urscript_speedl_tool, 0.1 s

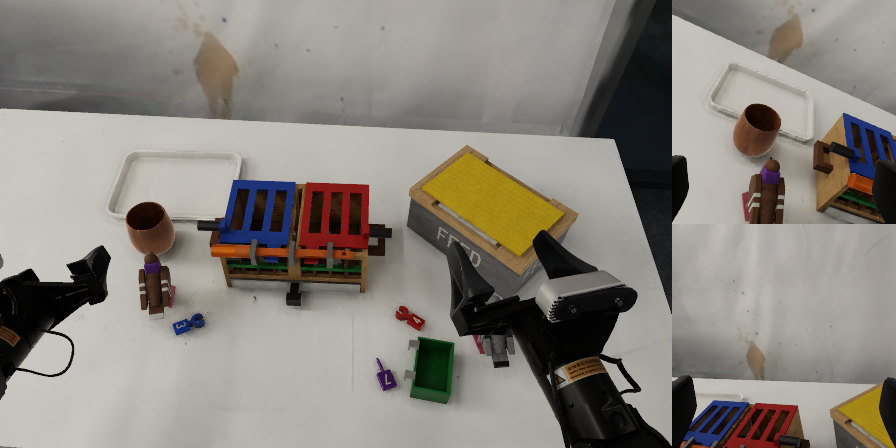R 170 475 356, -28 -6 96, 94 20 29, 100. L -334 581 408, 7 36 93, 93 -35 7, 100. Camera 821, 0 77 64, 100 0 0

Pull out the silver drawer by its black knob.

speedl(in_tool([0.007, -0.053, 0.089, 0.08, -0.36, 0.12]), a=5) # right
rq_move(0) # right
speedl(in_tool([0.006, 0.021, 0.052, 0.05, -0.25, -0.25]), a=5) # left
rq_move(0) # left
